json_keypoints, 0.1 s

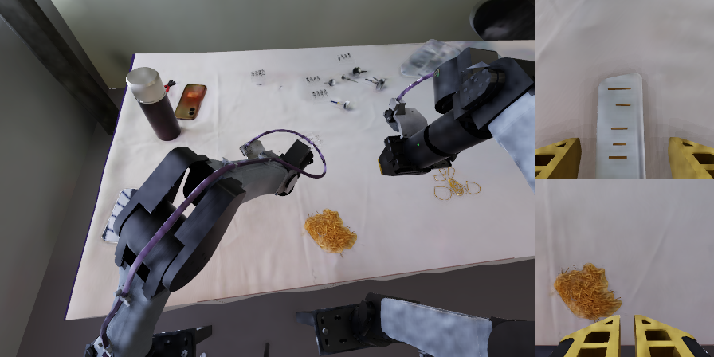R 276 -300 209, 24 0 -97, 0 -100 0, 5. L 408 -25 18, 63 33 -70, 45 -89 -2, 52. Camera 57 3 584, 50 -11 -86, -12 -99 6
{"right": {"points": [247.1, -300.5, 325.4, 276.2, -287.6, 209.1, 276.3, -312.3, 209.0]}, "left": {"points": [332.6, -64.6, 102.5, 424.2, -56.7, 17.4, 391.7, 7.6, 19.0]}}

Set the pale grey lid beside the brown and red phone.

{"right": {"points": [248.3, -300.9, 324.7, 277.6, -288.6, 208.3, 277.6, -312.6, 208.2]}, "left": {"points": [331.6, -63.8, 101.1, 422.5, -55.6, 15.3, 390.1, 8.6, 17.3]}}
